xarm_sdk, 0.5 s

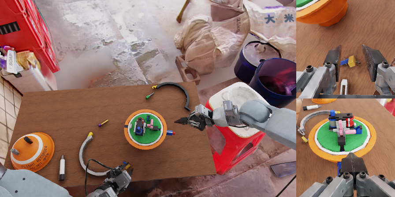R 426 -112 602, 16 86 -49, 98 -18 1, 0. L 275 97 514, 61 -45 -65, -76 -55 -34, 31. Camera 103 31 1381, 50 -4 -87, -8 -100 0
right.set_servo_cartesian([426.3, -112.3, 602.2, 179.2, -60.9, 80.3])
right.set_gripper_position(0)
left.set_servo_cartesian([275.0, 96.9, 514.3, -152.8, -42.8, -73.4])
left.set_gripper_position(257)

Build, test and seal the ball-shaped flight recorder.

right.set_servo_cartesian([426.1, -112.1, 602.3, 179.1, -60.9, 80.4])
left.set_servo_cartesian([253.0, 127.1, 501.0, -165.8, -55.0, -55.9])
left.set_gripper_position(254)
